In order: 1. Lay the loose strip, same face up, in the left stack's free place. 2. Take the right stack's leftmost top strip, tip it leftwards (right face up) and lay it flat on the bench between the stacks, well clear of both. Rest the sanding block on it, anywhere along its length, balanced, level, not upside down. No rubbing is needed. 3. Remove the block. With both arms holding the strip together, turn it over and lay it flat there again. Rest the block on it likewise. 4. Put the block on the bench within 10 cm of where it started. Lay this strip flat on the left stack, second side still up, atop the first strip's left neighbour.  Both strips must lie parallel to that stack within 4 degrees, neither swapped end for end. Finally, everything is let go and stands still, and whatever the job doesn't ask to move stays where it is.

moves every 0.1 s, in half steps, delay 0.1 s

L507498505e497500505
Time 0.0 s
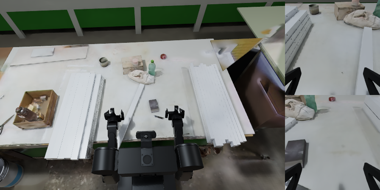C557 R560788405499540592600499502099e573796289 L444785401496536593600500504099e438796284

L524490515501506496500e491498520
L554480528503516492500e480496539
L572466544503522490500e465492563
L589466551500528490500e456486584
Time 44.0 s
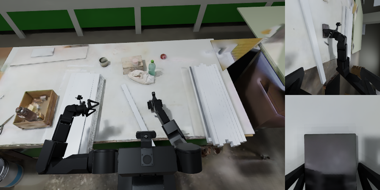C557 R524820432493590542599499517080e567781344 L421743386579545542547412506089e367730290

hold
R499498502500500500494
R499498502500500500494
hold
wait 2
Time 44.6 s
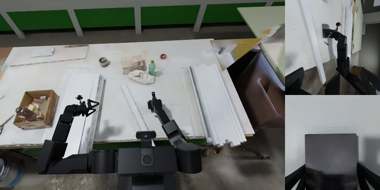C557 R524820432493590542599500517074e567781344 L421743386579545542547412506089e367730290

hold
R502498501500500500460
R502498501500500500460
R500498503500500500460
R500498503500500500460
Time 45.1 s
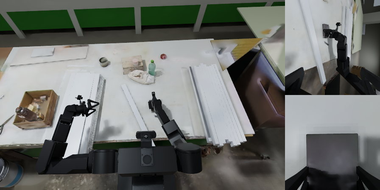C557 R524820432493590542599500517063e567781344 L421743386579545542547412506089e367730290

R500500500500500500460
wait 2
R498482499
R497462498
R477434494502494501490
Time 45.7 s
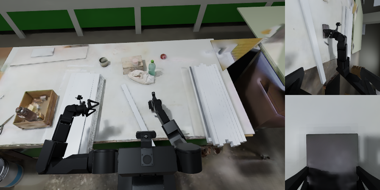C557 R524820431493591540599500517063e566781345 L421743386579545542547412506089e367730290

R461408497507488500490
R441422497512478501490
R424450493512472504490e495486518
R434480483505476503490e497490515
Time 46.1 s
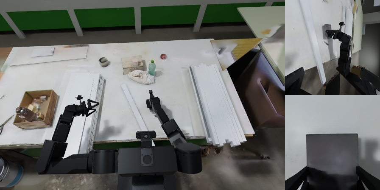C557 R518810429491592539597499524063e566780346 L421743386579545542547412506089e367730290

R438486481503474500490
R436482484504472501490
R436480487505476503490
R431484483503476502490
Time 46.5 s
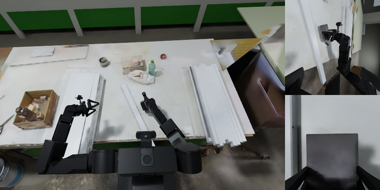C557 R505809424483591537590499543063e564779348 L421743386579545542547412506089e367730290

R431486480503472502490
R437486485503476502490e490482525
R440492485502478501490e489480526
R440500485502474497490
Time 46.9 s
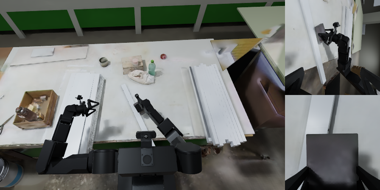C557 R492808420475591534582501557063e561777350 L421743386579545542547412506089e367730290

R452506485500480500490
R462524488500490500490
R479542495
R492544494e498494506
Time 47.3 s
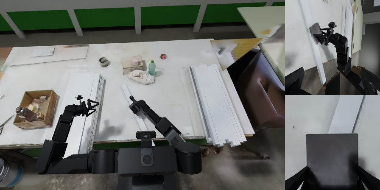C557 R482810418471590533574500567063e557776353 L421743386579545542547412506089e367730290

R499534494e504494508
R505518496
R511506505
R511504505
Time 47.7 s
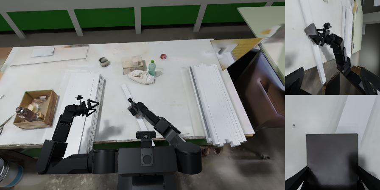C557 R479815416471590532574500568063e556775353 L421743386579545542547412506089e367730290

R511504505
R511504505500500497537
R511504505500500497537
R511504505498500499531
R508502503500500500511
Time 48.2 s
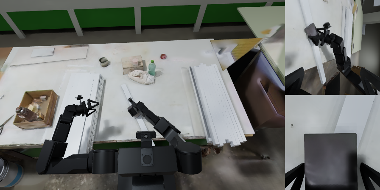C557 R480815416471590532574500568092e556775353 L421743386579545542547412506089e367730290

R505500503
hold
hold
R501482498
R502468497
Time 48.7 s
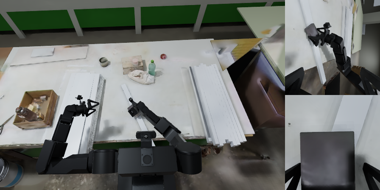C557 R481815417471591532574500567097e557775353 L421743386579545542547412506089e367730290

R502444497
R496422495
R492426497505498506500
R493442500505498506500e515482518
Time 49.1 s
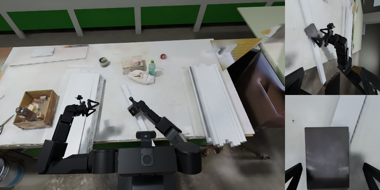C557 R483810415475592530574499567097e558774354 L421743386579545542547412506089e367730290

R496468499e514486515
R502482501
R493492493
R491492491
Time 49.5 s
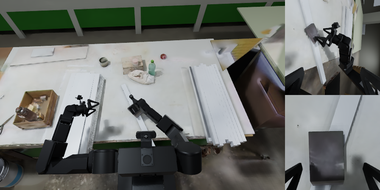C557 R483803416473591532574499567097e560772357 L421743386579545542547412506089e367730290

R493492493
R493494493
R495498494
R497498498
hold
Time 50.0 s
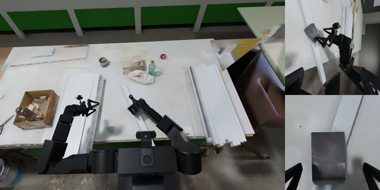C557 R482802416472590532574499567097e560772357 L421743386579545542547412506089e367730290

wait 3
R494518498
R490534500
R490562497496498499492
R491580499495498497492
R495570494493500495495
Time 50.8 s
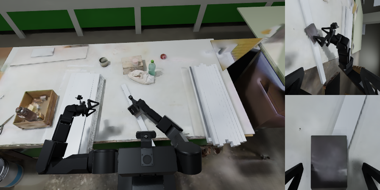C557 R481807417469589534573499569092e560772356 L421743386579545542547412506089e367730290

R496550492493500495500e490498503
R497526498497500498495e495494507
R502516501498500496495
R506506509
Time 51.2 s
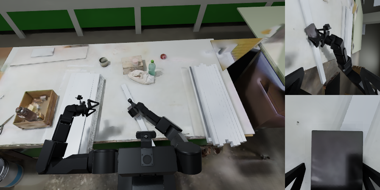C557 R479814414470590531571500570086e559773356 L421743386579545542547412506089e367730290

R506504509
R506504509
R506504509
R504502508500502497495
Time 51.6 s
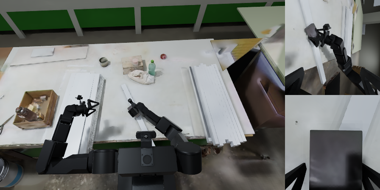C557 R479815415470590531572500570085e559773356 L421743386579545542547412506089e367730290

R501500506500502500495
hold
hold
hold
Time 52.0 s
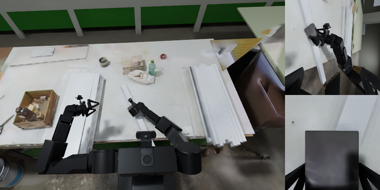C557 R480815416471591531572499569080e559772356 L421743386579545542547412506089e367730290

hold
R497498500500500500495
R497498498500500500495
R498498499
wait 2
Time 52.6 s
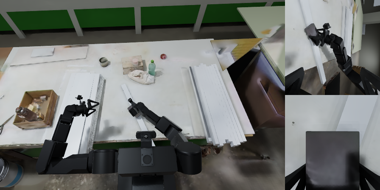C557 R480815416471591531572500569075e558772356 L421743386579545542547412506089e367730290

hold
R498500499500498500460
R498500499500498500460
R502500501500500500460
R500498503500500500460
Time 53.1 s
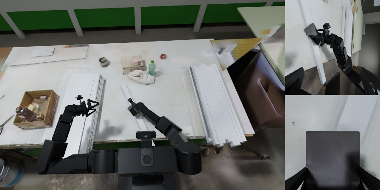C557 R480815416471591531572500569063e558772356 L421743386579545542547412506089e367730290

R500500500500500500460
R500500500
hold
R505480503
R511462505
R536456515502512501490
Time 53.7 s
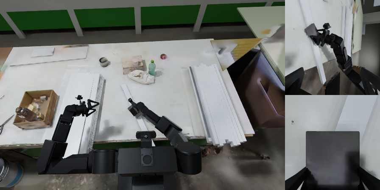C557 R480815415472591530572499569063e558772356 L421743386579545542547412506089e367730290

R558454526505522503490
R560470525503518502490
R563486525503520500490
R566494525503526500490
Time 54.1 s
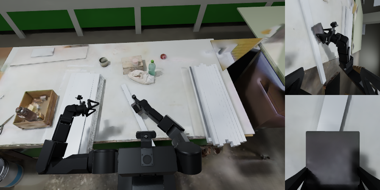C557 R488808419475591533580500560063e563772356 L421743386579545542547412506089e367730290

R564496521502522501490e538498495
R572502519500524500490e542498493
R577502520501526498490
R562500517503522500490
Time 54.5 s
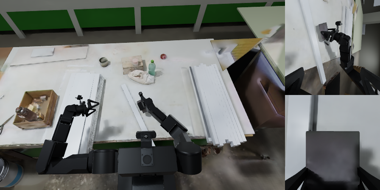C557 R501807424482591537590500544063e568771356 L421743386579545542547412506089e367730290

R565498519502522501490
R573504518500526500490
R572506516501524498490
R566526515501520498490
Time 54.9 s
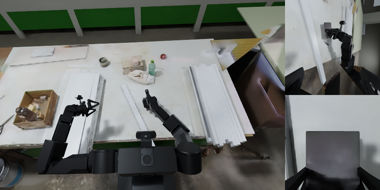C557 R512806429487590541596500529063e572771355 L421743386579545542547412506089e367730290

R564544513498522499490e522504489
R559550507495518497490e519504491
R547562499493510495490
R530570496497504498490
